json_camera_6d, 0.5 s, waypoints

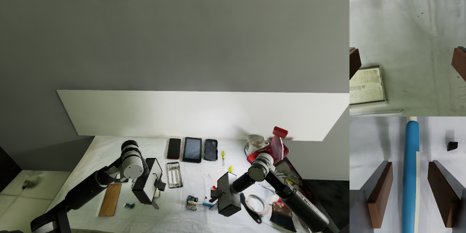R 167 394 744, -39 69 61, 17 -60 78, 28. L -65 339 699, 28 80 53, -23 59 -78, 74. Base. Camera 785, -1 -80 -60
{"right": {"position": [0.167, 0.394, 0.744], "rotation": [-0.905, -0.409, -0.114, 0.171, -0.596, 0.784], "gripper": 0.028}, "left": {"position": [-0.065, 0.339, 0.699], "rotation": [0.933, -0.097, -0.346, -0.226, 0.589, -0.776], "gripper": 0.074}, "base": [0.000, 0.000, 0.000]}

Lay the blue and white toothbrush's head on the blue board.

{"right": {"position": [0.167, 0.370, 0.725], "rotation": [-0.907, -0.406, -0.112, 0.169, -0.594, 0.786], "gripper": 0.035}, "left": {"position": [-0.065, 0.339, 0.699], "rotation": [0.933, -0.096, -0.346, -0.227, 0.589, -0.776], "gripper": 0.074}, "base": [0.000, 0.000, 0.000]}
